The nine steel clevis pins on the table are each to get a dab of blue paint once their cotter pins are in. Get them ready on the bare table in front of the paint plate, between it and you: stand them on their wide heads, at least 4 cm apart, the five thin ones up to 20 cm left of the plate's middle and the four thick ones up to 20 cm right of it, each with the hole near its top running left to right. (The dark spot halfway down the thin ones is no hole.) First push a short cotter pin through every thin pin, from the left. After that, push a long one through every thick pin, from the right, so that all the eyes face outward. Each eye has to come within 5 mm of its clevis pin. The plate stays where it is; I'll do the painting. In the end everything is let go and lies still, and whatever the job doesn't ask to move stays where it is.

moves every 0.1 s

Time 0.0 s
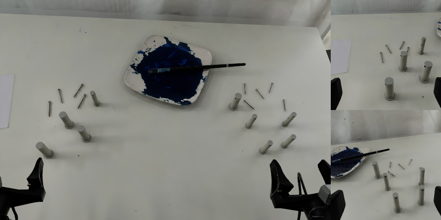C560 R570636297492526596599512505100 L423639298497537593600504502100

R500504504492500501460
R499509509484501501460
R499511514479502501460
R498512517478502500467
R498515520479503498480
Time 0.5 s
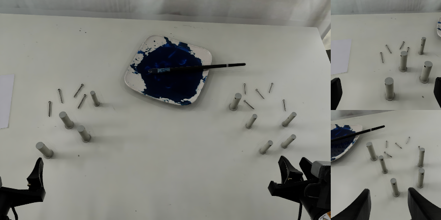C560 R570643301493551586599514500038 L423639298497537593600504502100

R498518523479505497493
R498519523483506497500
R497513521490506496500
R498515521491506496500
R499513518492505496500
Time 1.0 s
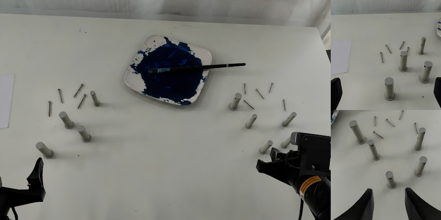C560 R569651308501569572599509489034 L423639298497537593600504502100

R499515516493505496500
R499514515494504496500
R500513513495504496500
R500511512496503496500
R500509510497502497500
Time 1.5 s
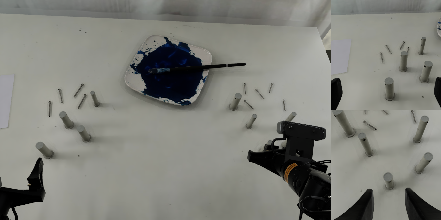C560 R569658313508576564599504483034 L423639298497537593600504502100

R500507509498502498500
R500506508498502498500
R500505508498501498500
R499505508498501498500
R499504508499501497500
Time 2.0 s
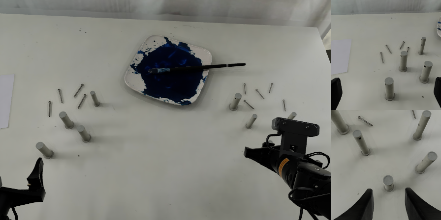C560 R569662315510579561598502481034 L423639298497537593600504502100

R500502506
R501500505
R501498504
R501498503
R501498503
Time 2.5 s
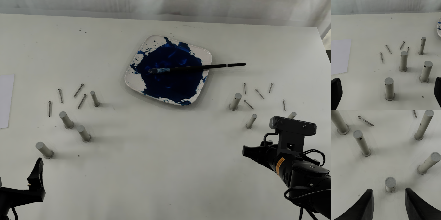C560 R568662316511579561598501480034 L423639298497537593600504502100

R502498503
R502499502
hold
hold
hold
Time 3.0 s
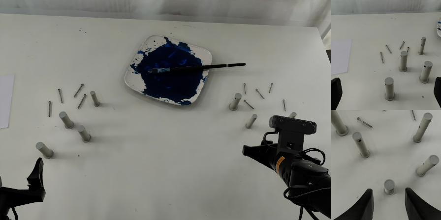C560 R569662316512578561598500480034 L423639298497537593600504502100

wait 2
R501505504
R502509508
R502511509
R500508507
R499507506
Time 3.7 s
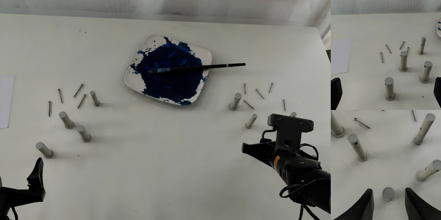C560 R570665319513578561598499480034 L423639298497537593600504502100

R500507505
R500508504
R499508504
R499508504
R499506503
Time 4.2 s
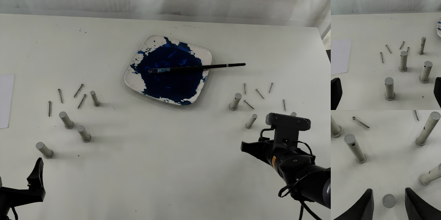C560 R570668321513579560598498481034 L423639298497537593600504502100

R499504502
R499503500
R499502500
R500502499
R500502499
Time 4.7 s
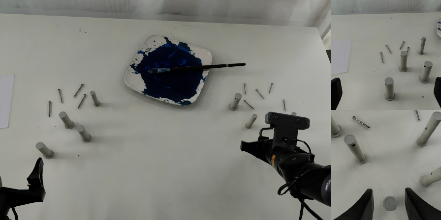C560 R570668321513579560598499481034 L423639298497537593600504502100

hold
R500501499501500501472
R500501500501500501472
R500501500501500500486
R500501500501500500494
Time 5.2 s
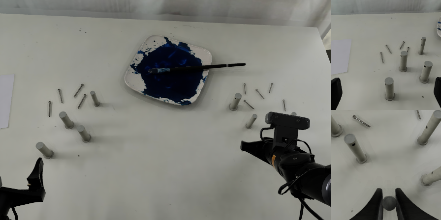C560 R570669321512579560598499481013 L423639298497537593600504502100

R500501500501500500494
R500501500501500500494
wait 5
R496490501500498499490 L500503503492500499460
R491481503499495498490 L500506506485500499460
R477480506498488495490 L500507510480500499460
R466483509497482494490 L500508513479500499474
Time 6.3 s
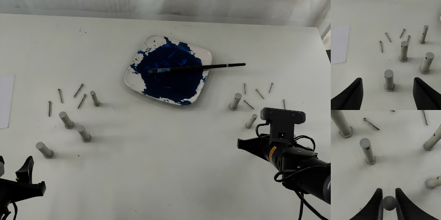C560 R566665323510580559599496488013 L423641300497552586600504502049

R474489506498486495490 L500506510485500499487
R471493506497485495490 L500508511485500499500
R467496507496484494490 L500511512483500499500
R472496506497486495490 L500509510486500499500
R468495507497485496490 L500511512486500499500
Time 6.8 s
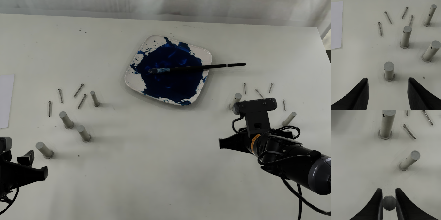C560 R554662325504582557599489509013 L423645304497568573600503502041

R464495508496484496490 L500515514484500498500
R468496507497485497490 L500513512486500498500
R466496507496484498490 L500515513486500498500
R463496508496483498490 L500520515484500498500
R465496507496485498490 L500518513486500498500
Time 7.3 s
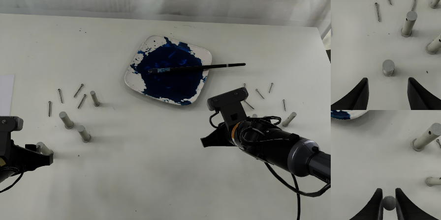C560 R541662329497586551594485531013 L423652310498583555600502501041

R462495507497484499490 L500521514485500498500
R459495508496483500490 L500527515483500498500
R464496507497484500490 L500523514485500498500
R461496507497483501490 L501515508491500499500
R459496508497482502490 L502506503496500499500
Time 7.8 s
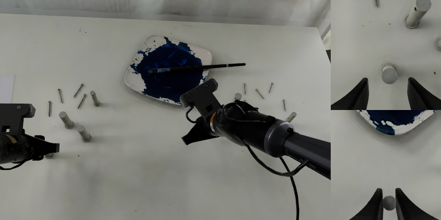C560 R526662332488589544584486552013 L423661314499592539600501501041

R463495507498484502490 L501502501
R461495507498483504490
R459496508498482505490
R464496507499484504490
R462495507500484506490
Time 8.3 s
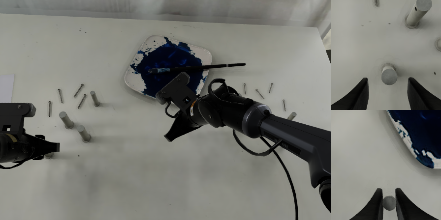C560 R512662335476591535570492571013 L423661315499592538600500501041

R459495508500482507490
R465495507501485506490
R463495508502484507490
R460495509502483508490
R467494507502486507490
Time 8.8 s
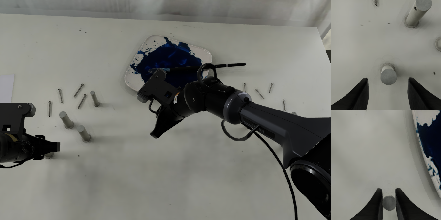C560 R498663339462589527553497585013 L423661315500593538600500501041

R469494507503486508490
R470494507503488508490
R470494507503487508490
R478493506503491507490
R482495506503493506490
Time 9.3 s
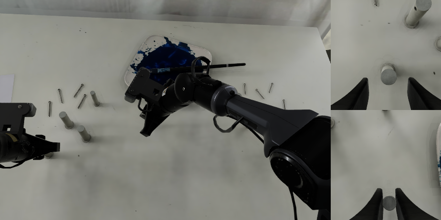C560 R488664340451585520538500592013 L423661315500593538600500501041

R485497506503495506490
R486498506503495505490
R488498505503496505490
R489496506504497505490
R489496506504497505490
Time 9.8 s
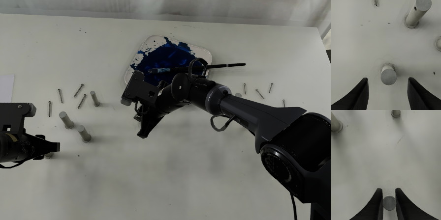C560 R483667340447583516531501595013 L423661315500593538600500501041

R489495508504498505490
R490494509504499504490
R493492509504500504490
R496491508504501503490
R497491508503501503490
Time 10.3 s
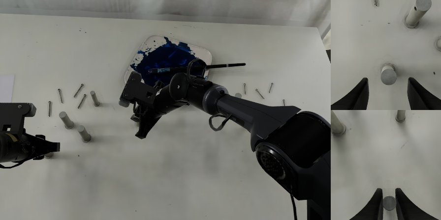C560 R481668340444582515528501596013 L423661315500593538600500501041

R497491508503502503490
R497491507503502502490
R498493506503502502490
R499494505
R499495502
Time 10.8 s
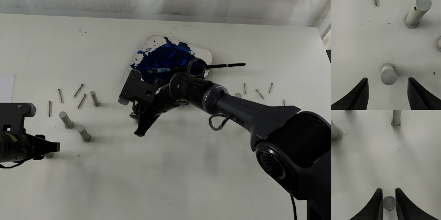C560 R481667342443580518529499596013 L423661315500593538600500501041

R500496501
R500497500
hold
hold
hold
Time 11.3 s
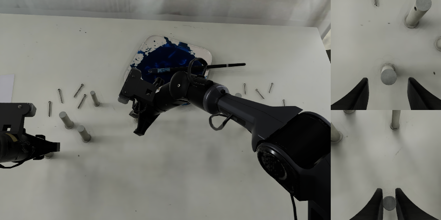C560 R480666342443580519530499596013 L423661315500593538600500501041

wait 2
R500503500 L500507502
R500505500 L501512504
R500506499 L501513505
R501506499 L500511504
R501508498 L501509503
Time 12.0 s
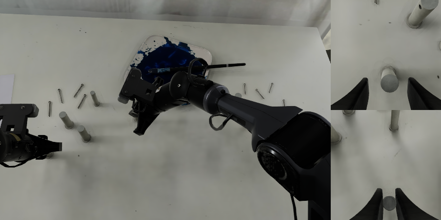C560 R480666343442579520530498595013 L423665316500593537600500502041

R501509498 L501509503
R501510498 L501509504
R501510498 L500510503
R501511498 L500510503
R501511498 L501507502
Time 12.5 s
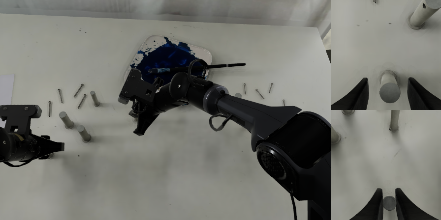C560 R480666343442579520530498595013 L423668317500593537600499502041

R502510498 L500504501
R502509497 L501502500
R502508497 L501502500
R502508498
R501508498
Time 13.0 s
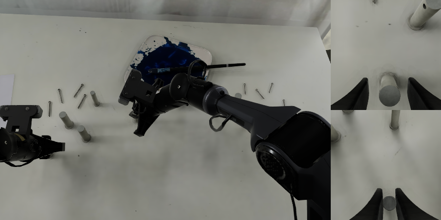C560 R480667342442579520530498596013 L423669317500593537600500501041

R501506498
R501505499499500499521 L500501500500500500470
R501502499499500499521 L500500500500500500470
R500502500499500500515 L500500500500500500484
L500500500500500500492
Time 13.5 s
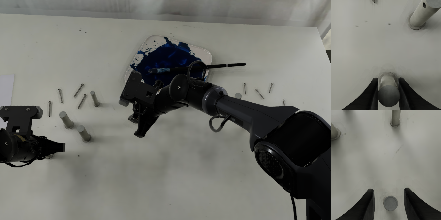C560 R480668342443580519530499596032 L423669317500593537600500501019

L500500500500500500492
L500500500500500500492
hold
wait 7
R514487494499501499500 L516484496502505500490
R528474487498503498500 L532468492504511500490
